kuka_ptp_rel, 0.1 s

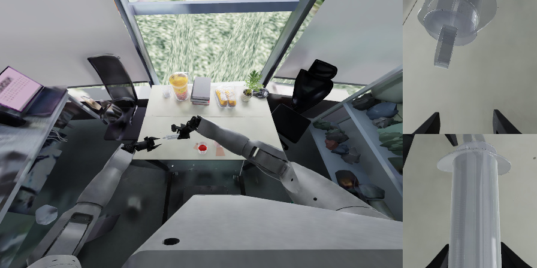R joints -39 -10 70 65 -5 -19 48, 507 225 118, -11 67 -74, 99 16 0, 37. L joints -10 44 -10 -78 -2 -25 45, 477 371 83, 46 -69 -55, -88 -28 -38, 42. Torso joints -100. Base. Camera 160 62 874, 44 -1 -90, 0 -100 1

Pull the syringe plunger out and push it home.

R: PTP_REL {A1 0.41, A2 1.23, A3 0.23, A4 -3.38, A5 0.26, A6 2.67, A7 -0.34}
R: GRIP(24.3)
L: PTP_REL {A1 1.69, A2 0.00, A3 -1.14, A4 1.69, A5 -0.91, A6 -2.78, A7 0.89}
L: GRIP(42.2)
SET_base({forward 0.1, left 0.2, turn_left 0.05})
